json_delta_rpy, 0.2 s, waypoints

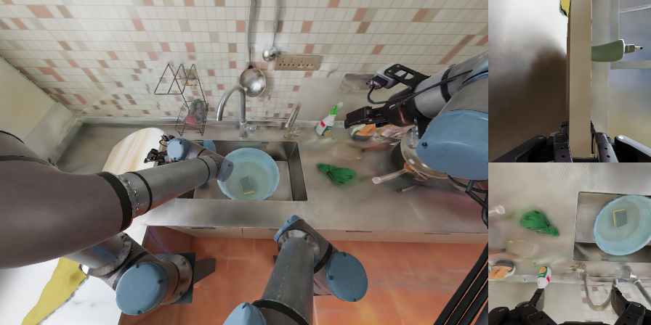R 376 -347 615, 47 2 -88, 1 100 2, 88. L 451 414 324, 4 94 -33, 2 33 94, 28. Camera 67 2 966, 49 -2 -87, -4 -100 0

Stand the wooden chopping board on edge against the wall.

{"left": {"position": {"x": -0.3, "y": 11.2, "z": 20.4}, "rotation": {"roll": -3.6, "pitch": 0.2, "yaw": 0.0}, "grip": 0.00}}
